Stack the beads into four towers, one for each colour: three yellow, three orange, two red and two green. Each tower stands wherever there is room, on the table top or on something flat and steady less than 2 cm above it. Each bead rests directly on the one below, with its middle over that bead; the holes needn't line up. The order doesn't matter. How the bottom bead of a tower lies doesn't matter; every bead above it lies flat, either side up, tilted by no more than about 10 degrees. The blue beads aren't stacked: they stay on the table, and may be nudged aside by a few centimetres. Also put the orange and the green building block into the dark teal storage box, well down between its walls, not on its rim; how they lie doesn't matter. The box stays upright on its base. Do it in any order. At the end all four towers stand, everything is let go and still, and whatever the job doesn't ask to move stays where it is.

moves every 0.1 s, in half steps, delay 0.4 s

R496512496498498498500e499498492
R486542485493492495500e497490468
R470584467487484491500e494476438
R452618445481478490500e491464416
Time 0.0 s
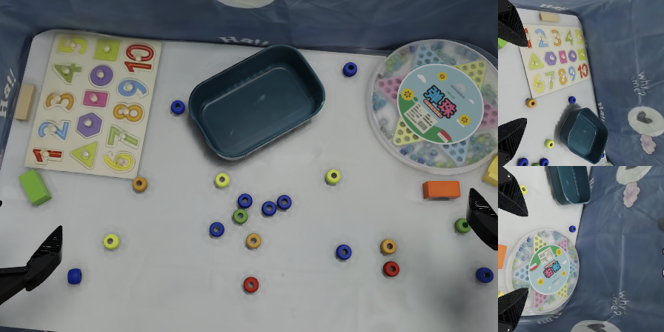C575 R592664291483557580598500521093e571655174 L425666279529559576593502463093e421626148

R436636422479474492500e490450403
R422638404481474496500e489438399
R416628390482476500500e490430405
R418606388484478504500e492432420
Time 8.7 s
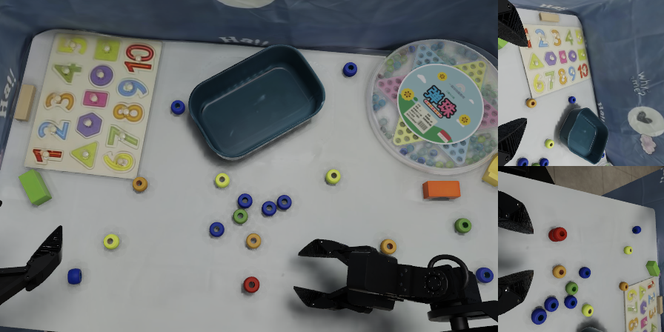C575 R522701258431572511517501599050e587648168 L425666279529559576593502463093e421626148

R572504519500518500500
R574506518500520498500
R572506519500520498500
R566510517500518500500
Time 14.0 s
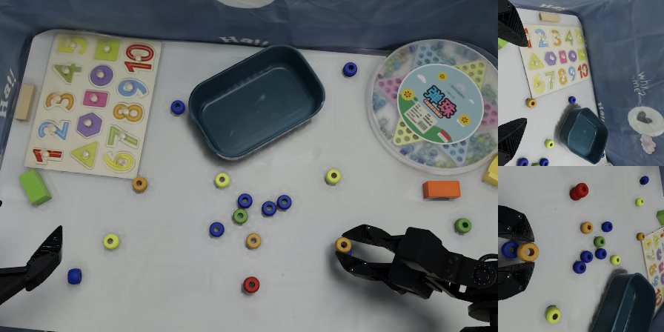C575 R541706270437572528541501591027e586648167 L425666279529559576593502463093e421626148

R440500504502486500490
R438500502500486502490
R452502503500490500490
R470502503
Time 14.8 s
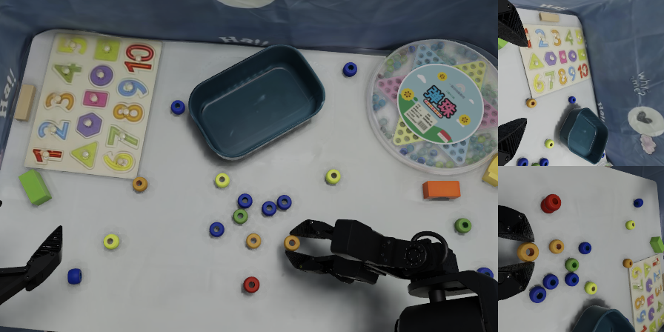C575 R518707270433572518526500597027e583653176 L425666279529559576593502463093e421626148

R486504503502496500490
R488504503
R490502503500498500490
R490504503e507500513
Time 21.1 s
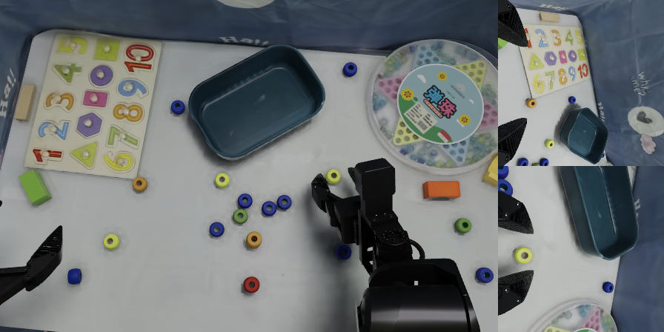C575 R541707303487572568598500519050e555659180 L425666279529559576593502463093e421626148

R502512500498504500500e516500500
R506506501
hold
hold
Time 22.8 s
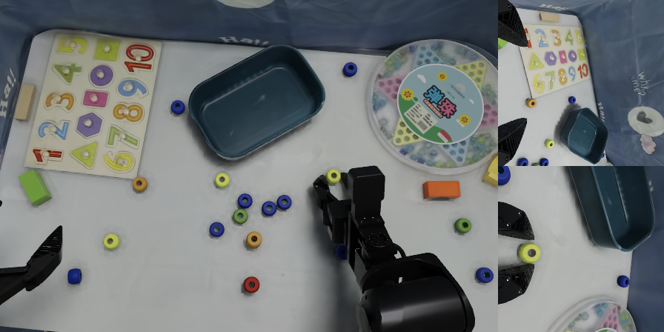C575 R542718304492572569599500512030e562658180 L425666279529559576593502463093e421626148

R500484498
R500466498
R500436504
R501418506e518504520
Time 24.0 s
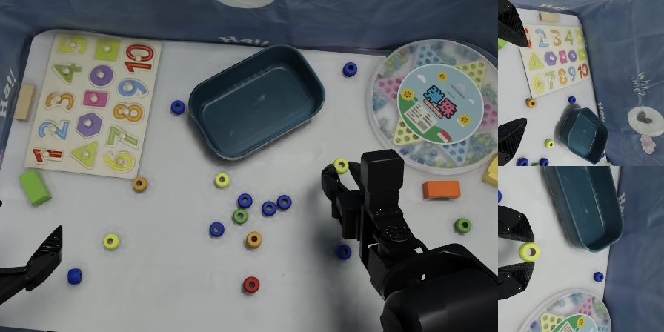C575 R542697304491572569599500512027e564659186 L425666279529559576593502463093e421626148

R377498515506474503490e520502534
R343506502506464503490e529502543
R331522477502458502490e533500551
R345534460500460498490e536498553
R376544447495466494490e533496549
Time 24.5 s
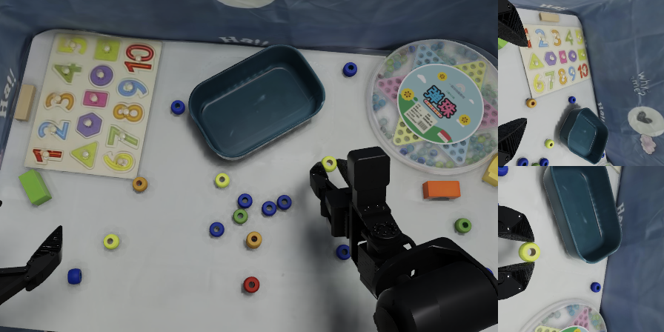C575 R533696305487571569598501518027e565660188 L425666279529559576593502463093e421626148

R414544447495474492490e526494540
R454530465497486494490e519496524
R484514484498494498490e511498511
R498504498
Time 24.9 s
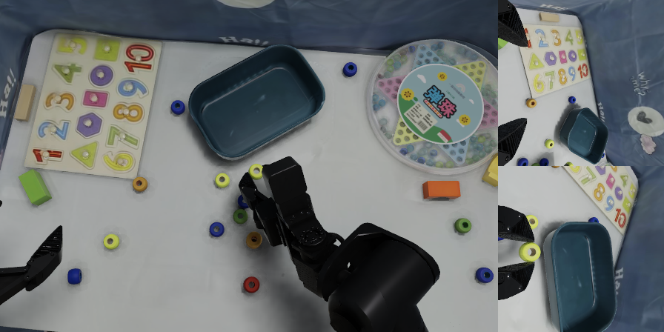C575 R502701300468570564590502543027e571660197 L425666279529559576593502463093e421626148

hold
hold
hold
hold
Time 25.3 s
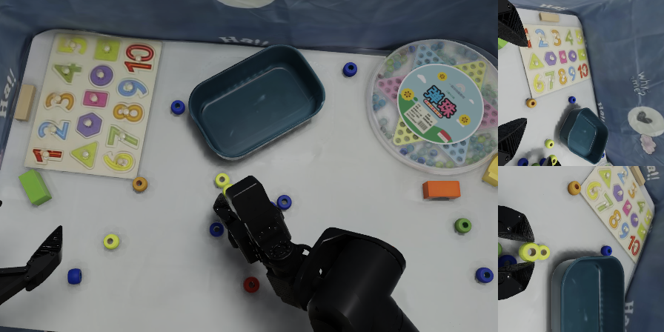C575 R493706294464572559586500551027e574659201 L425666279529559576593502463093e421626148

R493508513
R486516524
R483516526
R486512522
R488510517
R490506515e504496524
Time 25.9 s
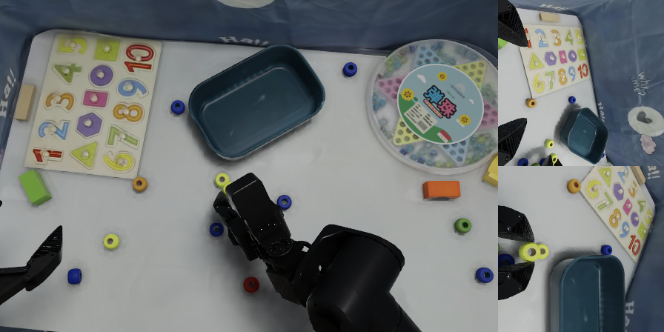C575 R492708296464572559586500551027e574659203 L425666279529559576593502463093e421626148

R491506511e508496523
R497506512
R498504504
R496504502
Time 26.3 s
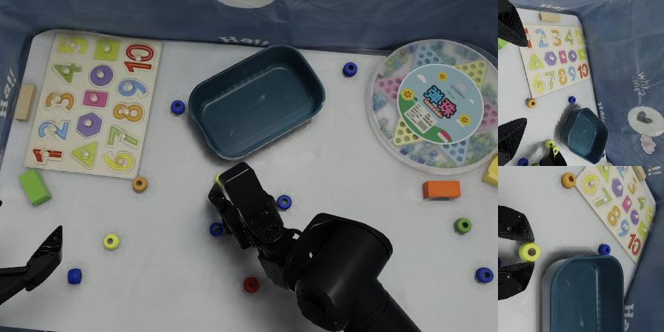C575 R489710300464572559586501551027e572659206 L425666279529559576593502463093e421626148

R494508501
R496510500
R498506500500500500520e511496513
R498502500500500500520e514494515
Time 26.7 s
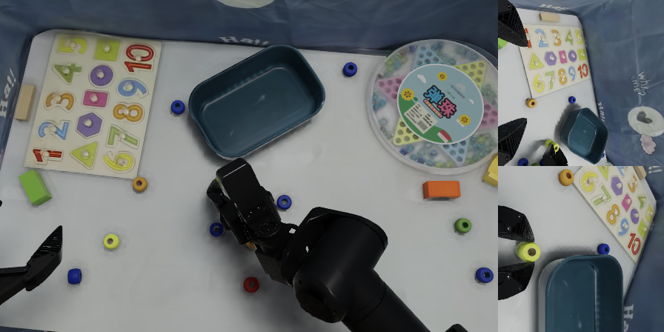C575 R489711302464572559586500551027e572658209 L425666279529559576593502463093e421626148

R502502502502500498516
R500500500500500500506
hold
hold
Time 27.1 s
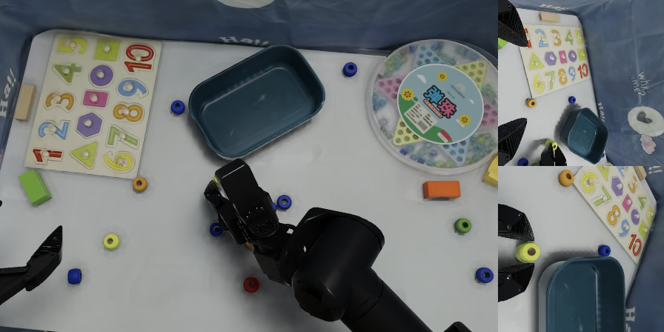C575 R488713302464572559586501551035e573658210 L425666279529559576593502463093e421626148

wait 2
R500480500
R500458500
R510440481498502498494
R522436456491506495494
R524466443489506495495
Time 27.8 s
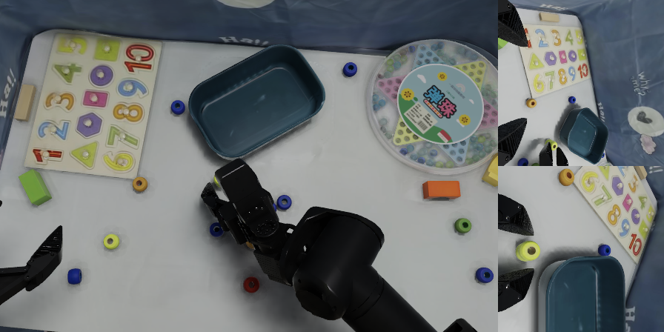C575 R489712301464572559586500551045e574658211 L425666279529559576593502463093e421626148

R519492450492506499500e512500477
R519512454492504497500e525498485
R518510464494502497500
R508504477
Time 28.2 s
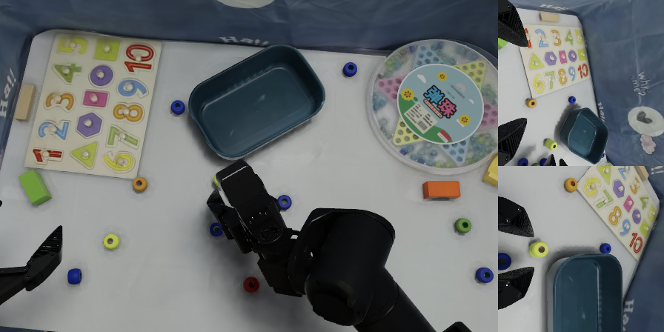C575 R492703295469576557587499550041e572659209 L425666279529559576593502463093e421626148

R505512487496502498500
R505520491496502496500e515494512
R501520490496502498500e520494516
R503518494498500498500
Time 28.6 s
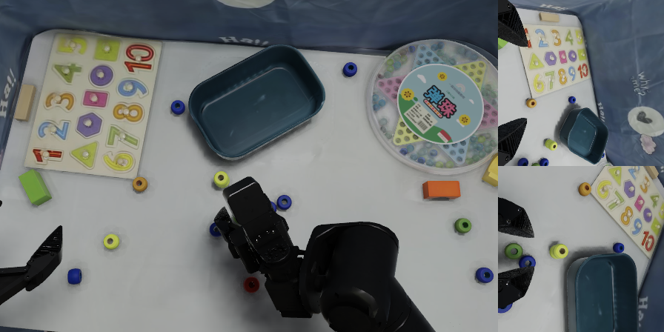C575 R496704287471579554588500547040e574659206 L425666279529559576593502463093e421626148

R501514494496500498500
R502512496
R500508498
R500508498498502498500e509496511
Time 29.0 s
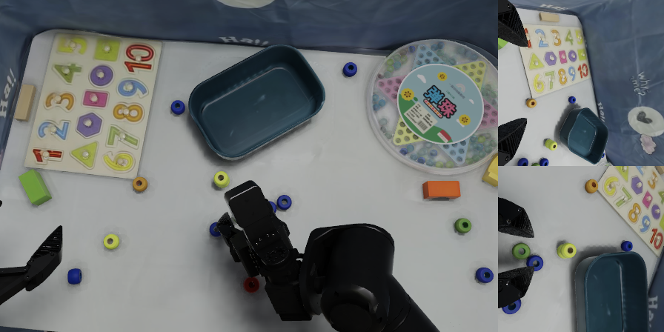C575 R497707286473581552589500546040e576658206 L425666279529559576593502463093e421626148

R501512494e509496513
R502506500
hold
hold
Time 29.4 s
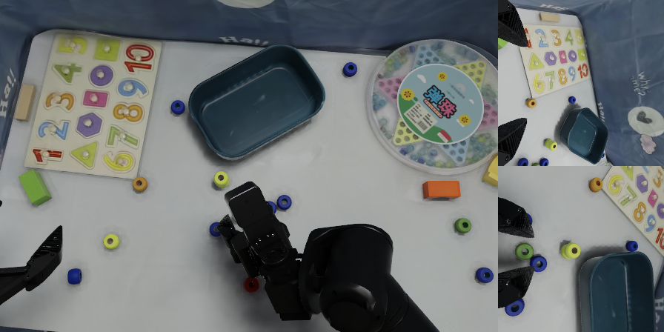C575 R497709285474582550589500546040e577658206 L425666279529559576593502463093e421626148

hold
hold
R498518498
R498534498
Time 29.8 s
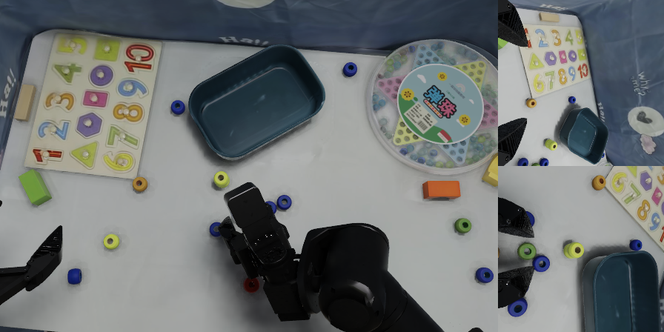C575 R497710284475583550589500545040e578657208 L425666279529559576593502463093e421626148

R502538496
R502532498
R502522500
R502512498
R500504500500500500478
R500502500500500500478
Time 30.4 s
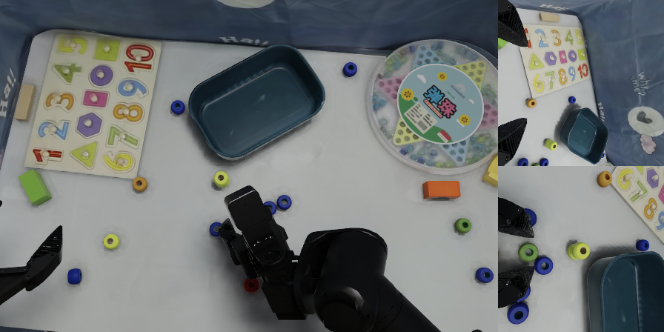C575 R497716284474583550589500545040e579657207 L425666279529559576593502463093e421626148

R500500500500500500483
R500500500500500500491
R500500502500500500491
R500500500500500500491
